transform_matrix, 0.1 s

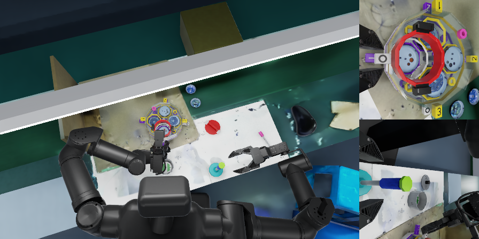R 259 -299 165, -29 83 -48, 94 33 0, 65. L 361 56 79, 55 0 -84, 1 -100 0, 33. Camera 76 -48 1329, 32 1 -95, 6 -100 1
right matrix: -0.158 0.944 -0.289 0.259 0.454 0.329 0.828 -0.299 0.877 0.000 -0.481 0.165; gripper: 0.065
left matrix: 0.836 0.006 0.548 0.361 0.005 -1.000 0.003 0.056 0.548 0.001 -0.837 0.079; gripper: 0.033

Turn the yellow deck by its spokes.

right matrix: -0.158 0.944 -0.289 0.259 0.454 0.330 0.828 -0.299 0.877 0.000 -0.481 0.165
left matrix: 0.831 -0.119 0.544 0.366 -0.104 -0.993 -0.058 0.080 0.547 -0.009 -0.837 0.079; gripper: 0.022
